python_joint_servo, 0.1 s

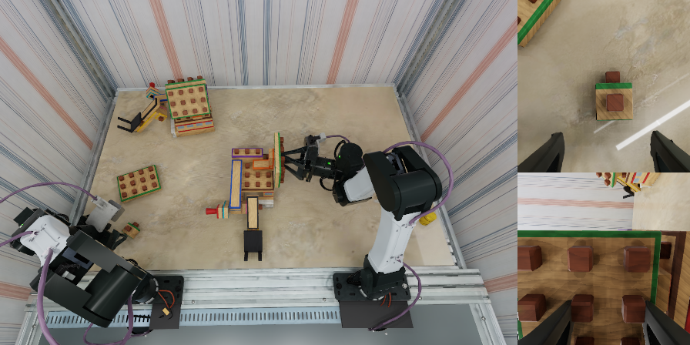R joints 13 112 33 78 -63 87, 336 -81 129, 26 97 0, 3 -1 -100, 45. L joints 58 67 36 -59 27 90, 145 398 65, 39 -23 -89, -51 -86 0, 59. Camera -113 -6 845, 49 0 -87, -2 -100 -1
right.servo_j([0.221, 1.961, 0.576, 1.368, -1.105, 1.514])
right.gripper.move(0.045)
left.servo_j([1.020, 1.167, 0.624, -1.036, 0.473, 1.564])
left.gripper.move(0.059)

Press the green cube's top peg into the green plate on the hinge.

right.servo_j([0.226, 1.961, 0.565, 1.347, -1.083, 1.510])
right.gripper.move(0.000)
left.servo_j([1.031, 1.141, 0.599, -1.045, 0.515, 1.563])
